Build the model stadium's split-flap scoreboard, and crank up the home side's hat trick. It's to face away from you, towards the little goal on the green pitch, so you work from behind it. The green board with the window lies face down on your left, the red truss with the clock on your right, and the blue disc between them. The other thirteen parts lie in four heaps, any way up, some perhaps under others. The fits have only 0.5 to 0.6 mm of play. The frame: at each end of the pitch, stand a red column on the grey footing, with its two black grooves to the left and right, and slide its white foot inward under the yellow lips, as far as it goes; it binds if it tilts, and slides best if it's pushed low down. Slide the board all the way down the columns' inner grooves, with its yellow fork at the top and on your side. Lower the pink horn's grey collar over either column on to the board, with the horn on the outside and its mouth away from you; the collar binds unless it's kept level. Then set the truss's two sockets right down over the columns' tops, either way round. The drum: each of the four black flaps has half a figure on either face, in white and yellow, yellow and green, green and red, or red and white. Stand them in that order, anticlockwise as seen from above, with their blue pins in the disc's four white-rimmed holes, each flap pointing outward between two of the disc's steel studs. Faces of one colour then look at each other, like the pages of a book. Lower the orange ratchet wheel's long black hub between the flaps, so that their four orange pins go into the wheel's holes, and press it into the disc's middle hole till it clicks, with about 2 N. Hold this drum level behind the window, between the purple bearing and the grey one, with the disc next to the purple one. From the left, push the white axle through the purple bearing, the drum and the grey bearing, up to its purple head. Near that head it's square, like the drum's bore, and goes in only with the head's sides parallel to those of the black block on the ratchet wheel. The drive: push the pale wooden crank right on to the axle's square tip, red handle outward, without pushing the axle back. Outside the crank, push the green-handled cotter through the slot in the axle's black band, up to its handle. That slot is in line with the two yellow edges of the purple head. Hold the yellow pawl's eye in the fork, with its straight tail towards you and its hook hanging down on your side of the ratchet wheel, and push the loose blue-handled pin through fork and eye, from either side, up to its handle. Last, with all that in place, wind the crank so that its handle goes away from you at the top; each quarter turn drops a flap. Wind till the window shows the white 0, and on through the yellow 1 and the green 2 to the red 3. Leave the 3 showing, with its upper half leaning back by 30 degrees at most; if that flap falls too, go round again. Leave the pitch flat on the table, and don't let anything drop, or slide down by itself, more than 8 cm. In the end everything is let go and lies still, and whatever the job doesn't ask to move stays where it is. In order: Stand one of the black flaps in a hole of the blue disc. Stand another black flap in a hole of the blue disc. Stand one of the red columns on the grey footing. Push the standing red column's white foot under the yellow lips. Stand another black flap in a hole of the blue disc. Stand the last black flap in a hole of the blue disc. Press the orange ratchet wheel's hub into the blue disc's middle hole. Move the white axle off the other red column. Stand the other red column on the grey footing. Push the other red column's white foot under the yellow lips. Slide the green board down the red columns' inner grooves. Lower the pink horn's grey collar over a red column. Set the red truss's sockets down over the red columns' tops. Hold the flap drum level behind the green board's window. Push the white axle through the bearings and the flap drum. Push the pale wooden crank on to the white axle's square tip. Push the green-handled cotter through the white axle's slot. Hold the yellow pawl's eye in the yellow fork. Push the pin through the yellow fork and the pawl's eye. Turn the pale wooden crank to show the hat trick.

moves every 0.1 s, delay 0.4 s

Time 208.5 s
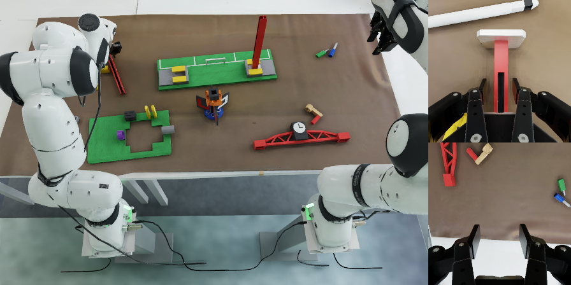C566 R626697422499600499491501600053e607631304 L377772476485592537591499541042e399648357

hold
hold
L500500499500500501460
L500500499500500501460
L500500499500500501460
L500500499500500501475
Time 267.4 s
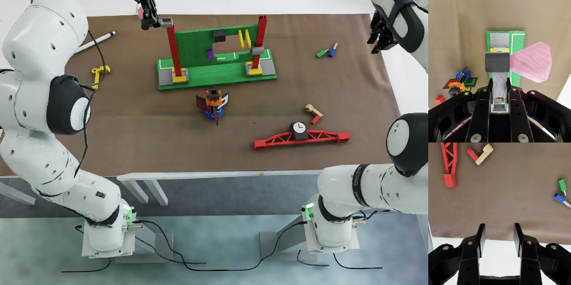C566 R626697422499600498491502600039e607631305 L446695447514599503489499599020e406634329

hold
hold
hold
hold
hold
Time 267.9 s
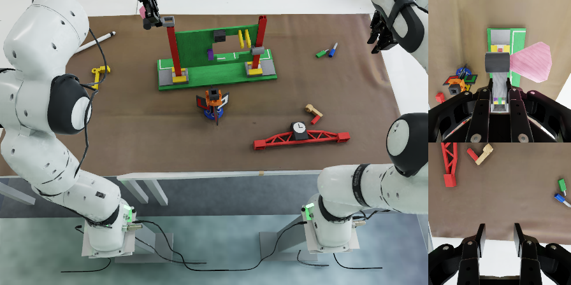C566 R626697422499600498491502600039e607631305 L448695447516599502488500599020e406634330

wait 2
L501501499
L502501499499500499490
L503503498
L503504499499499498490
L502506500
L501508500
L500508500
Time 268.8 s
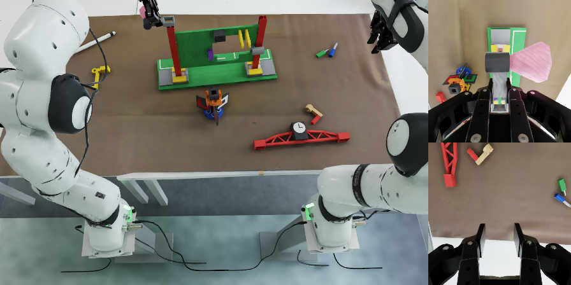C566 R626697422499600498491502600039e607631305 L448695447517599502487500599020e406634330

L500508500
L500508500
L500508500
L500507500
L500507500
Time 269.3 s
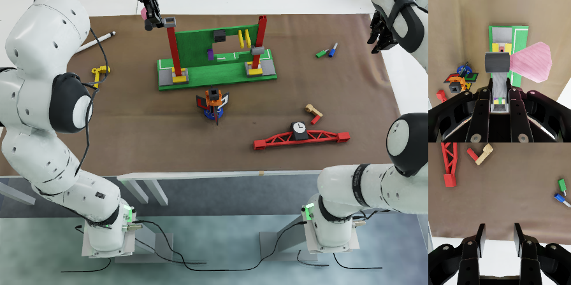C566 R626697422499600498491502600039e607631305 L449696447518598501487502599020e406634331

L500506500
L500506500
L500506500
L500507500
L500510500
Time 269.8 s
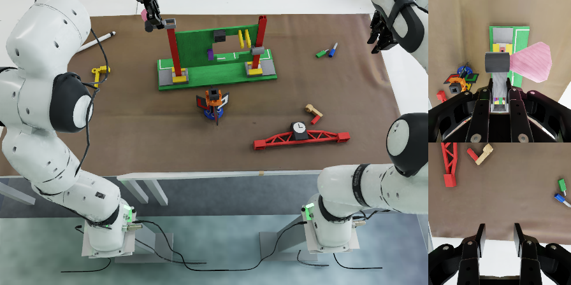C566 R626697422499600498491502600039e607631305 L449697446518598500487502599020e406634331

L500513500
L500515500
L500516500
L500517500
L500516499
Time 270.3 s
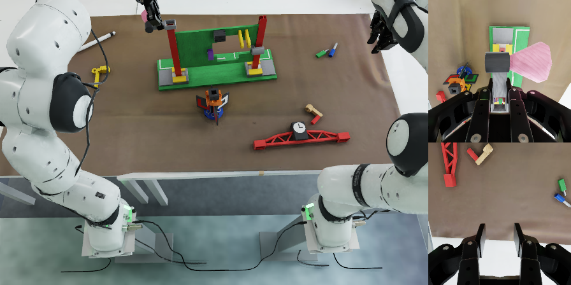C566 R626697422499600498491502600039e607631305 L449699447518598500487502599020e406634331

L501514499
L500512499
L500512499
L500512499501501500490
L500511499
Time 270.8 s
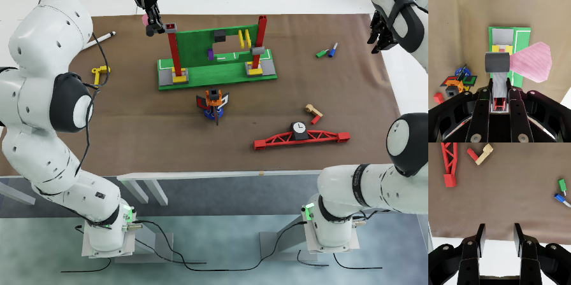C566 R626697422499600498491502600039e607631305 L449703447518598500486503599020e406634331

L500511499
L500509499
L500507499
L500506499
L500506499
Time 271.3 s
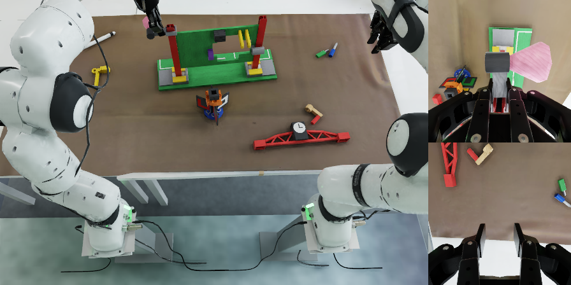C566 R626697422499600498491502600039e607631305 L449706446517598499485503599020e406634331

L500506499
L500506499
L500506498
L499506497
L499506496
L499505496
L499505496
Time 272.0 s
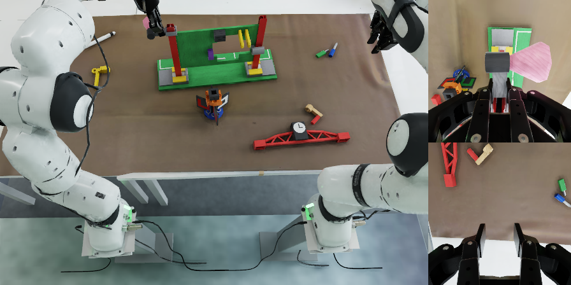C566 R626697422499600498491502600039e607631305 L449706447517598500486502599020e406634331

L499505496
R497505498498503499508 L499504497500501500515
R493509496497506499508 L500503498500501500515
R485521491492514498514 L500502499500500500515
R478531487488521497507 L500500500500500500508
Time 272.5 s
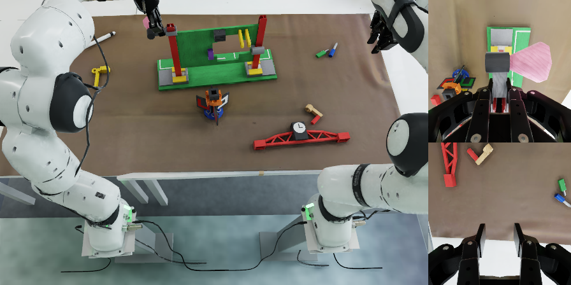C566 R626697422499600498491502600039e607631305 L449706447518598501486502599020e406634331

R469543482484528494513 L500496501
R464550478480533493508 L500494501
R462555476478536490514 L499488501
R462556475477537489508 L498481501
R462556475478536487512 L493469500
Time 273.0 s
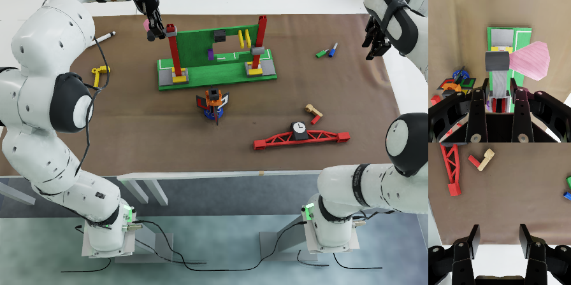C566 R621703420500600493504507600053e606631306 L449707447518598500486502599035e406634331

R462555475478536485505 L488460498
R461554475478536484505 L474457491499500501500
R460553475478535482500 L461459485499500502500
R460553476478534481500 L443470475500501504500
R459553476478533479500 L429481468500501505500
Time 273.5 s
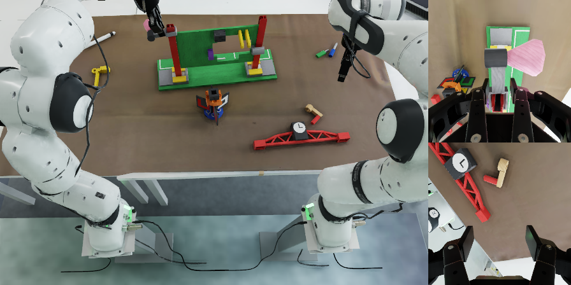C566 R607723411504595468549526583070e604631316 L449704447518598501486501599035e406634330

R459553477478532477500 L418492460500502507500
R459552478478531475500 L412499454500502507500
R462546482480528476500 L411502450501502508500
R464541486481524478500 L412503448501502508500
R472530491485518483500 L414503448501502508500
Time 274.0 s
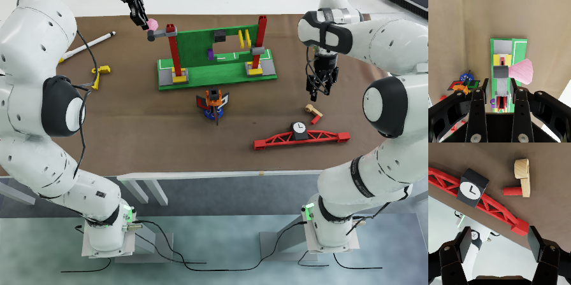C566 R592745401506583445584525547073e601634333 L435694443516599501486502599035e403632325

R478520495488514487500 L415503449501502507500
R486508500492509492500 L416503450501502507500
R491499502495506496500 L416503451501503508500
R494494503496503498500 L423503455501502508500
R495493503497502499500 L431502459501502507500
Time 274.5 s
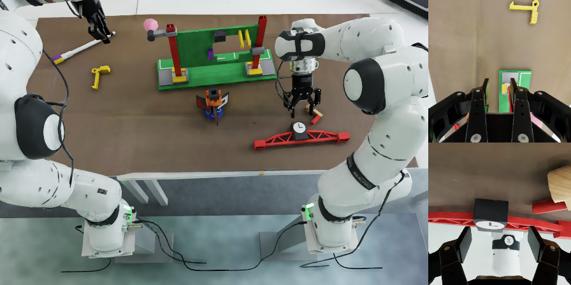C566 R580763393508569428599505516073e597641351 L403696429509600500487501599035e396630309

R496493502497502499500 L448500468502502506500
R496494502497502499500 L460498475502502506500
R496496502497502500500 L476497483502502505500
R497499502 L485495489501501505500
R498501501 L491495492501501504500
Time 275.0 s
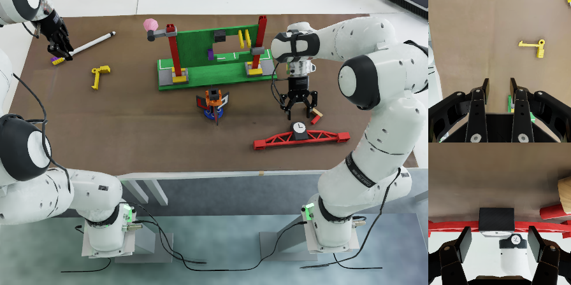C566 R578765392508566425599500511073e596644355 L376698414504600499489501599035e393631297

R500502501 L491494494501501504500
L492494494501501504500
L492494494501501504500
L494494494501500503500
L496495495
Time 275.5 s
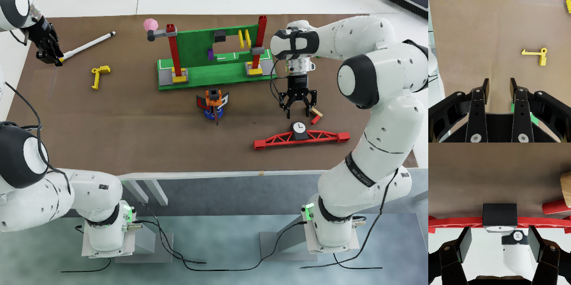C566 R577764393507564423600500509073e596644356 L370699410503600500490500600035e392631293

L498498496
L500500497
hold
hold
hold
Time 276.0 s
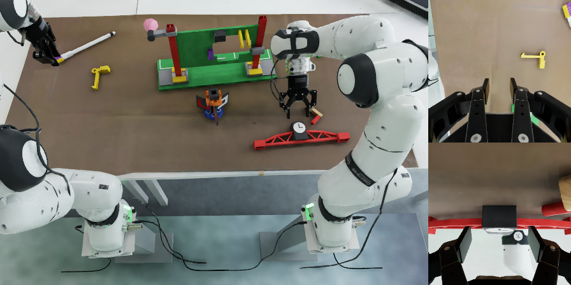C566 R577764393507563423600500509073e596645357 L368698409500600501491499600035e392632291

hold
hold
hold
hold
hold
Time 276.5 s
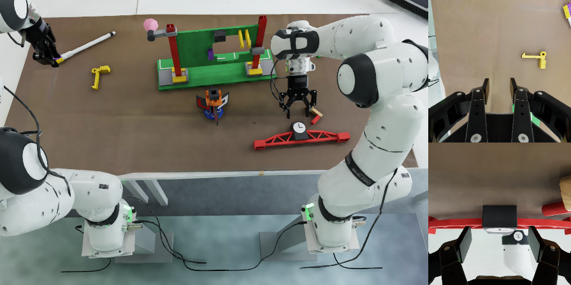C566 R577764393507564423600500509073e596645357 L368698408500600501491499600035e392632290

hold
hold
hold
R500501498
R500501498
R500501498
R500501498
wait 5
R500502498
R500504496
R500508492
R500512489 L500499501
R500511491
R500511491
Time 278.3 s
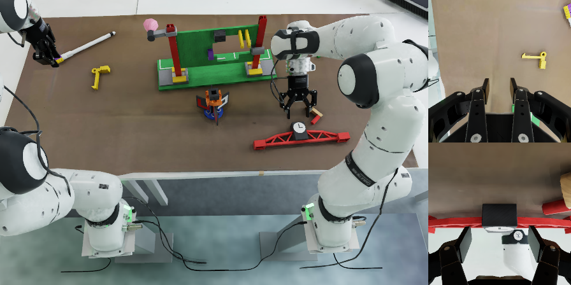C566 R578764392507563423600500509073e596645357 L368698408499600501490499600035e392632290

R499510493
R499510493
R499509494
R499509494
R499509495
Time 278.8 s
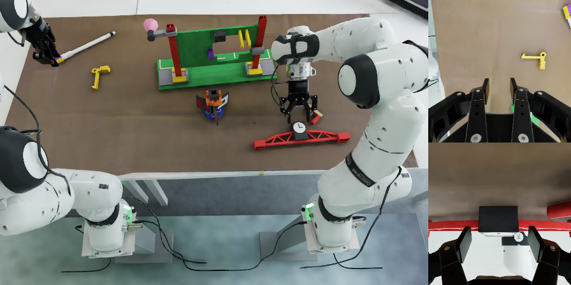C566 R578766389507562422600500509073e596644356 L368698408499600501490499600035e392632291

R498508496
R498507498
R498505499
R498504500
R498504501
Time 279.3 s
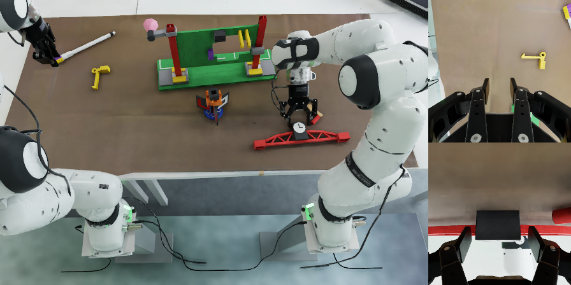C566 R579769386507562422600500509073e596644355 L368698408499600501490499600035e392632291

R498503502
R498503502
R498503503
R498503502
R499502501
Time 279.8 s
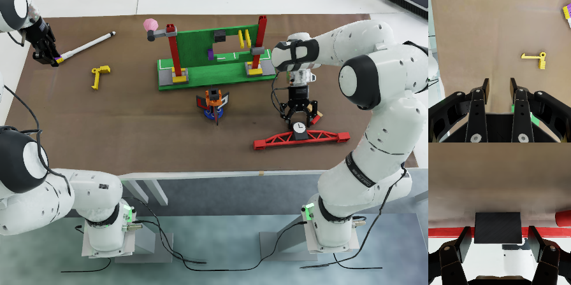C566 R579770384507562422600500509073e596644355 L368698408499600501490499600035e392632291

hold
hold
hold
R501500500501499500460
R501500500501499500460
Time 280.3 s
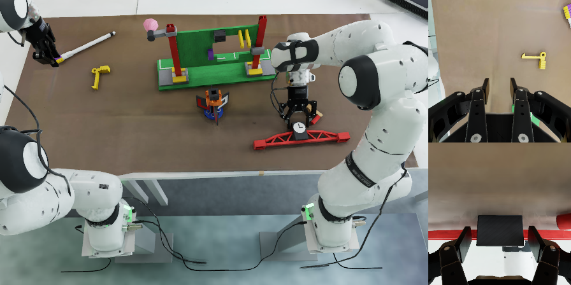C566 R578770385507564423600500509073e596643355 L368698408499600501490499600035e392632291

R501499500500500500460
R501499500500500500460
R501499500500500500460
R501499500500500500460
R501499500500500500460
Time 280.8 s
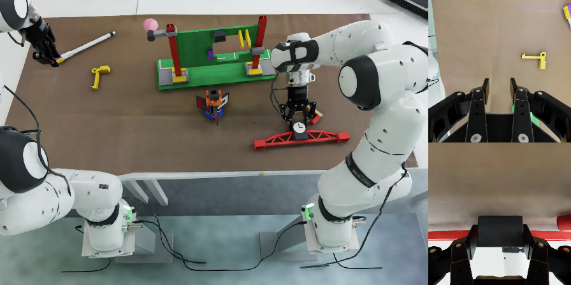C566 R578771385507564424600500509054e596643355 L368698408499600501490499600035e392632291

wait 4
R501497500
R501494500
R498482502501500500490
R496471504502500500490
R489452509506500500490
R482436514509500500490
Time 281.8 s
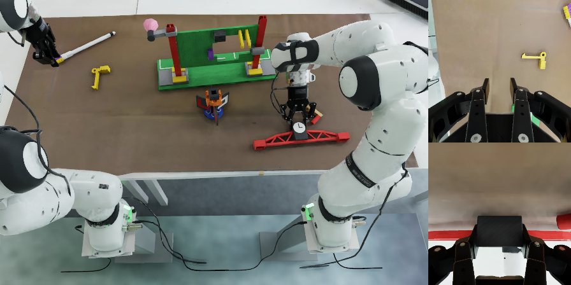C566 R578770385507564424600500509051e596643354 L368698408499600501490499600035e392632291

R473424520513500501490
R467417525515500501490
R464416528517501500490
R463418529518502499490
R461422531518502500490
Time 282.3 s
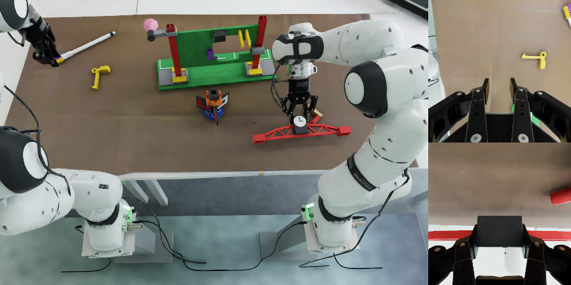C566 R576759389506570429599501510051e597639346 L368698408499600501490499600035e392632291

R460424533518502500490
R459426535519503500490
R457428537520503500490
R455430539521503501490
R454431542522503501490
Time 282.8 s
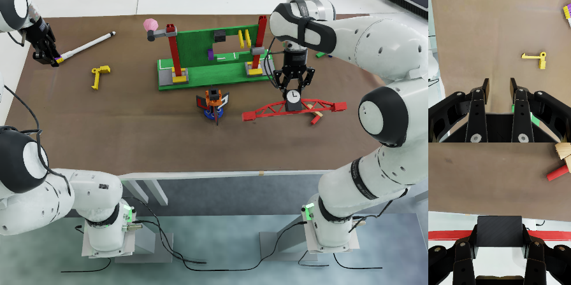C566 R563729399504586449599502512051e597632328 L368698408499600501490499600035e392632291

R452435547524503501490
R451439551526503500490
R449444556529503500490
R448448558531503499490
R444455562533503500490
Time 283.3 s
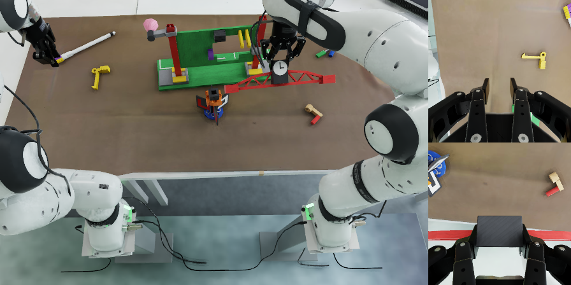C566 R547703410499597475599504513051e597631320 L368698408499600501490499600035e392632291

R441461564534503500490
R437472567535503501490
R434482570535503501490
R437493567532502502490
R441501562530502503490
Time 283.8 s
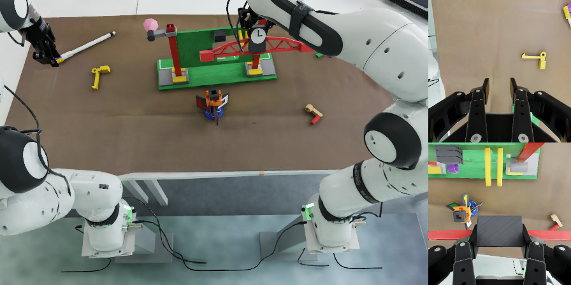C566 R527682427495599514599503514051e595631319 L368698408499600501490499600035e392632291

R454505550523502503490
R465507539517502502490
R479504526510502502490
R487500517506502501490
R493497513504502501490
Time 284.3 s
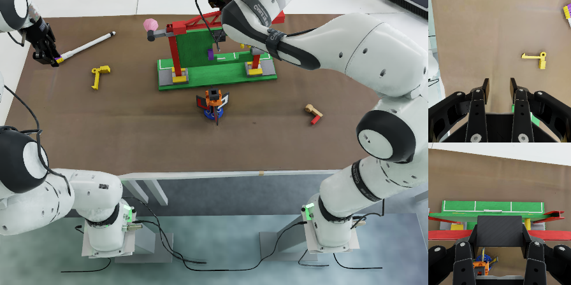C566 R505676447492584554599500514051e592632323 L368698408499600501490499600035e392632291

R494496511503502501490
R494496511503503501490
R494496511503503501490
R494497510502502501490
R494499508
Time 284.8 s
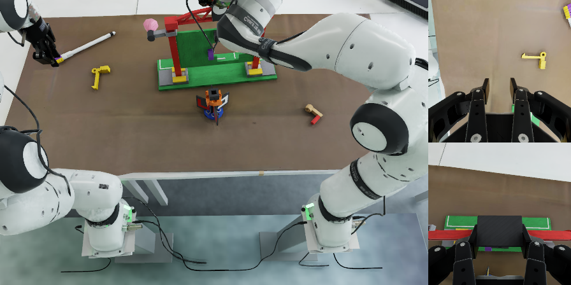C566 R499678452491578561599500515051e589633328 L368698408499600501490499600035e392632291

R496500506
R498501504
hold
hold
R501499498
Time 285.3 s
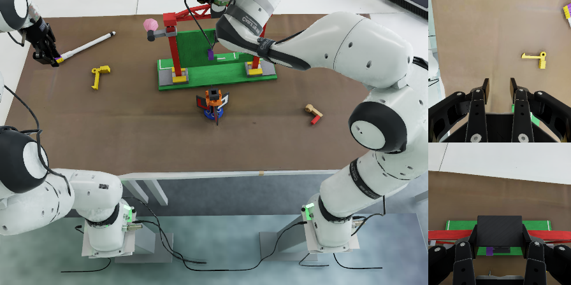C566 R498677454491577564599501513051e589634329 L368698408499600501490499600035e392632291

R501499497
R502499497
R502500498
R503500498
R503500498
R503500498
R503500498
R503500498
R503500498
R503500498
R503500498
R502500498
R502501499
R501501499
hold
